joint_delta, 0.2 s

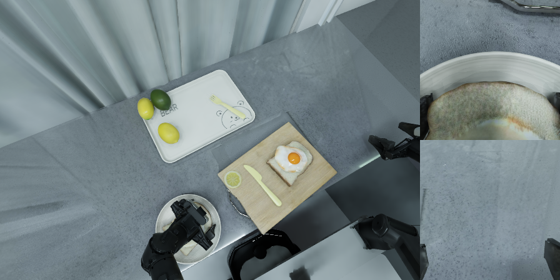R joints -47 51 -41 49 51 -65, 251 -380 153, 82 -5 -57, -6 -100 0, 99. L joints 7 87 -51 -43 58 104, 290 205 25, 19 -54 -82, -96 -29 -2, 92. Camera 251 194 763, 32 -15 -94, -44 -90 0

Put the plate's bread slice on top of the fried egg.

R500500500500500500501 L501489481512523477494
